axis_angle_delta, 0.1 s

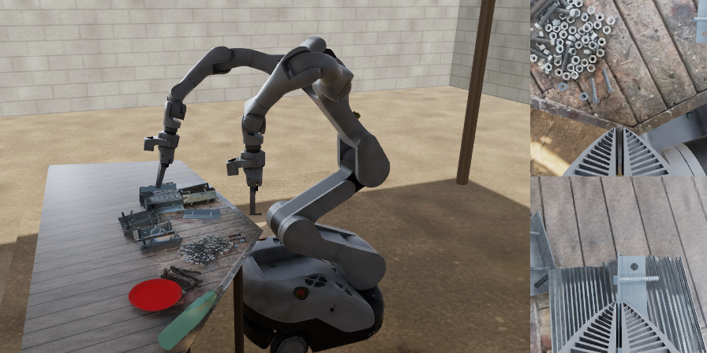R 622 -237 88, 26 -2 -96, -6 -100 0, 2. L 327 178 96, 1 0 -100, -31 -95 0, 6. Base. Camera 840 1793 854, -31 -89 -34, -94 33 0

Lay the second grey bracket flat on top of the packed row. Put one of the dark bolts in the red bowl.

right position: 0.0 0.0 0.0; rotation: -0.41 0.91 -0.07 0.1; gripper: 0.0
left position: 2.6 0.2 -0.5; rotation: -0.18 -0.39 0.90 3.1; gripper: 0.0
base: 0.0 0.0 0.0
